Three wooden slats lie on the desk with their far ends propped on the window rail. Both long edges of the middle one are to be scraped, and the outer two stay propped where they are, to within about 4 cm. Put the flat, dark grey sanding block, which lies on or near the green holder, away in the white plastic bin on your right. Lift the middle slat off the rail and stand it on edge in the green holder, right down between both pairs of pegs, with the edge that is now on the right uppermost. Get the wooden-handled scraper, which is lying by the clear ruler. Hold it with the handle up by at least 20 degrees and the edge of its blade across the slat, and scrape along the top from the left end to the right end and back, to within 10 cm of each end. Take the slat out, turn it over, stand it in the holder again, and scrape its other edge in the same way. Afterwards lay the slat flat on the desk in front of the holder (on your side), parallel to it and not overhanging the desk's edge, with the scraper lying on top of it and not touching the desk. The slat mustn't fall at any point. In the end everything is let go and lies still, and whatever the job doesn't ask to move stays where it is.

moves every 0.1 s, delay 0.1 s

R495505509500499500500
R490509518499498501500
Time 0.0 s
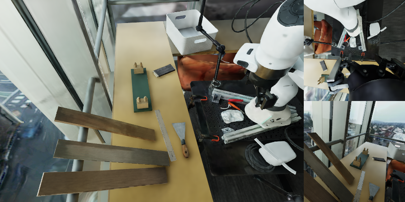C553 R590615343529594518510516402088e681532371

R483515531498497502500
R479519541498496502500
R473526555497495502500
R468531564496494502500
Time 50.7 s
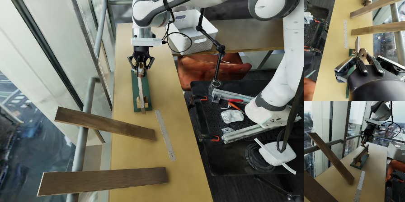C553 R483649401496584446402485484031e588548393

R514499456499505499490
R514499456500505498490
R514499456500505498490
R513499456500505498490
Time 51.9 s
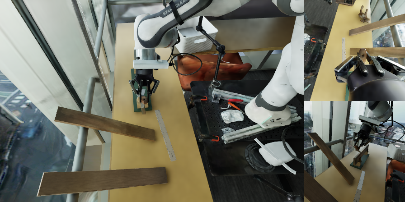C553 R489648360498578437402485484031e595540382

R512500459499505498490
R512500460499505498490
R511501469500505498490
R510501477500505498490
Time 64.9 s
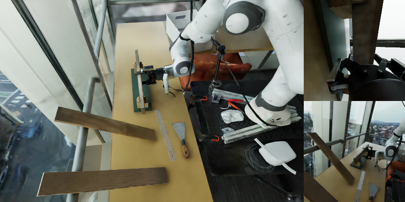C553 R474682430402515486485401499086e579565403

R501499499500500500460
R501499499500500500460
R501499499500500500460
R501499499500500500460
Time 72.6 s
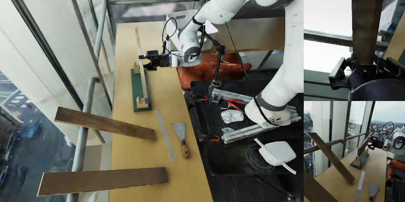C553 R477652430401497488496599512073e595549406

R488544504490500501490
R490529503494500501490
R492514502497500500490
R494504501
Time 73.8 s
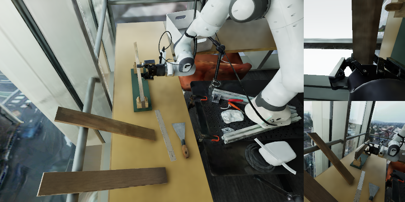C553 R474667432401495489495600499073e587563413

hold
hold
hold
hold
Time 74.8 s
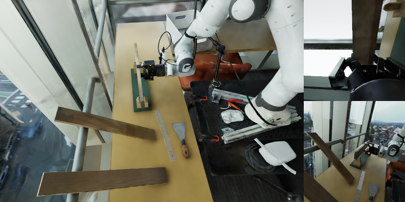C553 R473667432401496490496600498073e587563413

R500514501
R499511501
R498507501
R498504502
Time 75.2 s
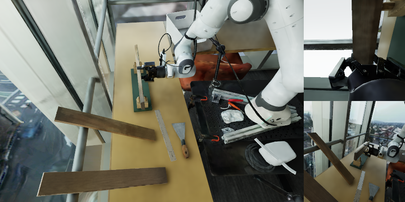C553 R474670431401497490497600497073e586564413

R497503502
R497503502
R497503502
R497503502
R498502501
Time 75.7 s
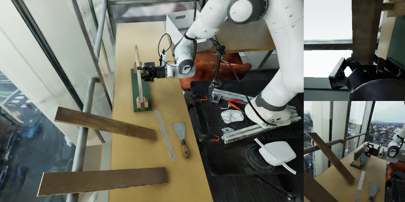C553 R474671431401497490497600497073e586565413

hold
hold
hold
hold
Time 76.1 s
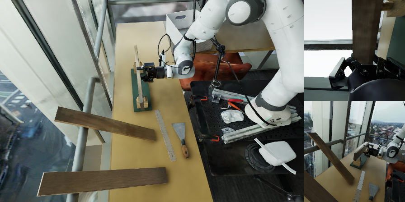C553 R473671432401496490496600497073e585566414

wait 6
R503504500
R504508500501499500490
R504516500
R504522500
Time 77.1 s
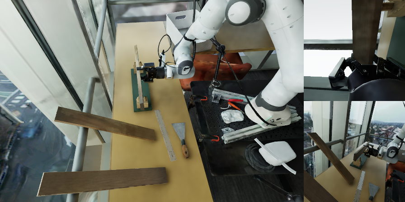C553 R473672431401495490496600498073e585567414

R503525501
R501526501
R500524502
R500521502
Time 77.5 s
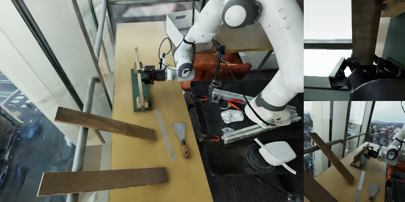C553 R474677431401495491496600499073e584570415

R500515502
R500510502
R500506501
R500504501
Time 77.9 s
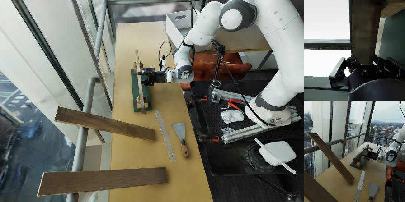C553 R474680431401495491495600499073e583573416

R500504501
R501504501
R501504501
R501504501
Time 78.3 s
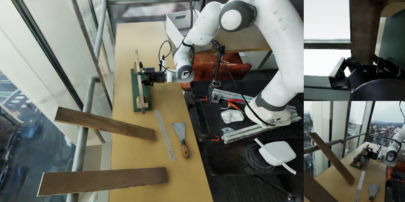C553 R474680431401495490495600499073e583574416

R501504501
R501504502
R500504502
R500504502
R500504502
R501502502500501499515
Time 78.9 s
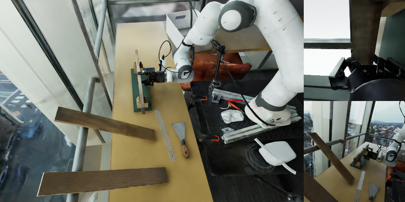C553 R474680431401495489495600499073e583574416

R501500502500501499515
R501500502500501499515
R501500500500501499510
R508500497
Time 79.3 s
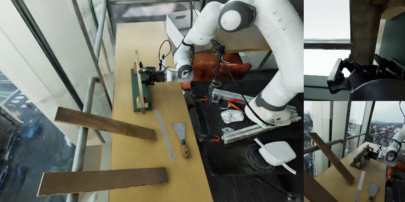C553 R474680433401495490495600499087e583574416

R515499495
R529495496
R542489496
R545480488500494498500
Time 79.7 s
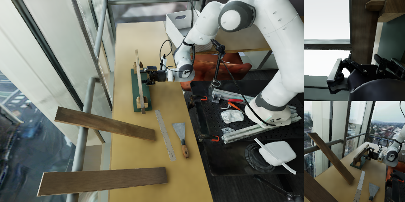C553 R477681435401495490495600499088e583574417

R545472481501488497500
R538464467502477494500
R532458457501470492500
R529454447502462489500
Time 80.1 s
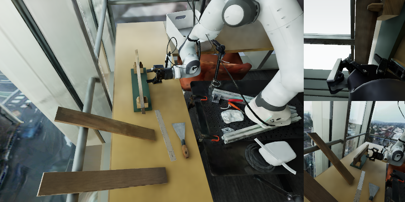C553 R487678432403498475498600502088e587569418

R528453441503458487500
R527457437506455485500
R525460436508454485500
R525465436510454485500
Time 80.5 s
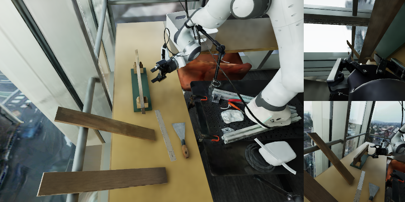C553 R495668418423510437506599509088e591559414

R525468436511455486500
R526473437513455487500
R527475438515455488500
R528478440517456489500
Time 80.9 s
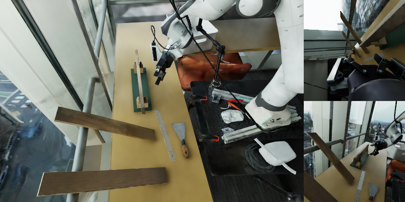C553 R502661402462529412510596528088e590554407

R528479441519456491500
R529480441520456493500
R530482441521457495500
R530484441522457497500
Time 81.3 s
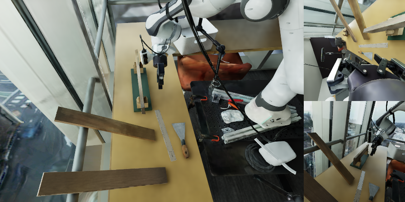C553 R510658386506550414498587550088e587551397

R531486441523458499500
R532489441523458502500
R531492441523459505500
R532497441523459509500
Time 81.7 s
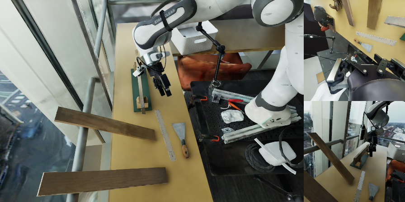C553 R516657371540569440472572564088e587547383

R535500441522459511500
R539504441521459513500
R541507442520459515500
R543511444518459517500
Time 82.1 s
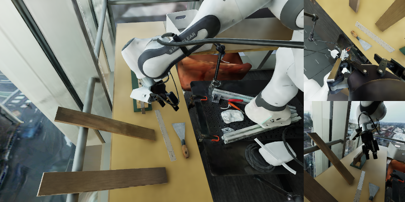C553 R521660355549585480437551559088e592542369

R545514445516459519500
R546517447514459520500
R547520448513459521500
R546525452511461521500
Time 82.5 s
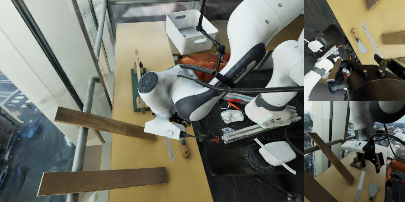C553 R526666338532594515409526532088e600537359

R545528456509463520500
R541543466507470516500
R536556476505476512500
R528565488502486506500
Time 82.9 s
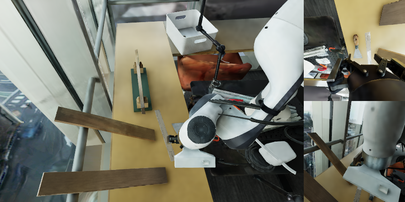C553 R534676324502595532400503497088e605535353

R522571496501493502500
R515565500
R512557501
R509542499
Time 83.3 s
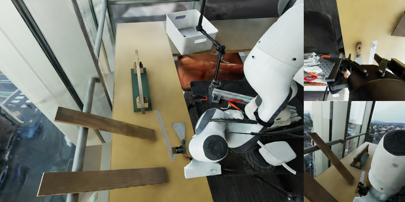C553 R538695323495594533401499488088e599541347

R508530496
R508516495
R509507495
R510501496
